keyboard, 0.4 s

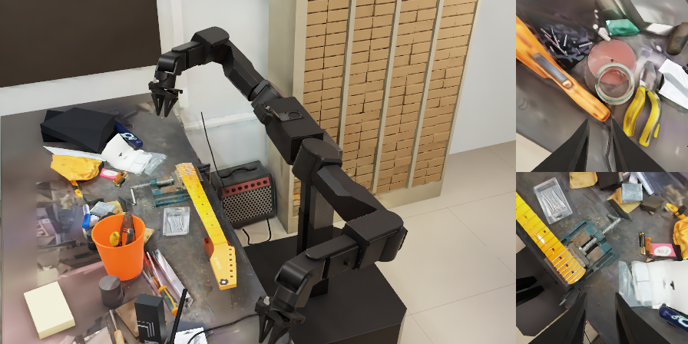R -330 1007 1833, -17 88 -43, -93 0 36, 27. L 20 1119 937, -42 78 -46, -75 -1 66, 22. Base. Camera 1267, 0 56 83, 100 0 0

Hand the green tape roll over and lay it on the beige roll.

L> d2 r1 s1
